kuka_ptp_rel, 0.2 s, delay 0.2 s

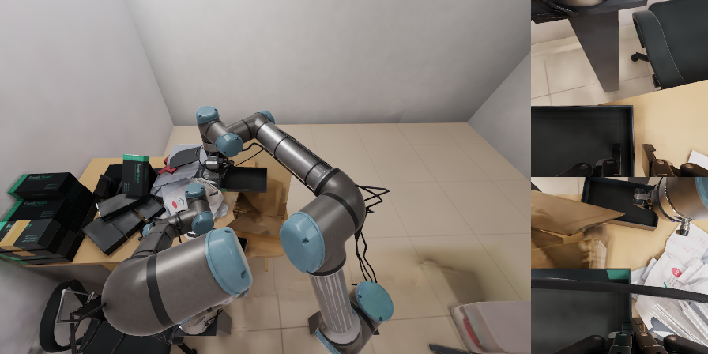R joints 128 -60 60 -89 -90 38, 472 234 282, -1 0 -100, 0 100 0, 3. L joints -65 -80 -144 -57 98 35, 273 320 48, -23 4 -97, 19 98 0, 24. Camera -120 53 987, 64 -1 -77, -1 -100 1

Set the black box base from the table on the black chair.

R: GRIP(0.2)
L: PTP_REL {A1 -0.03, A2 -0.34, A3 -0.16, A4 0.50, A5 -0.01, A6 -0.03}
L: GRIP(23.9)
